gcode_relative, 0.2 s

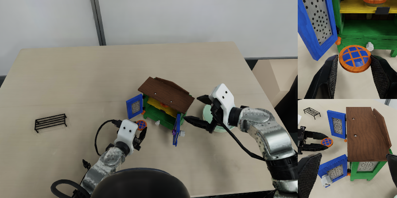R 351 -145 213, 54 74 -40, 81 -59 0, 81. L 365 11 93, 85 -46 -25, -48 -88 -2, 39. Camera 19 2 671, 63 -3 -78, -2 -100 2

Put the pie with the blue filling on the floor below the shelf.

T1 G91 G1 X0.0 Y0.0 Z0.0 A0.0 B0.0 C0.0 S82.0
T2 G91 G1 X4.1 Y-11.2 Z-1.4 A-0.2 B0.0 C-1.3 S0.0
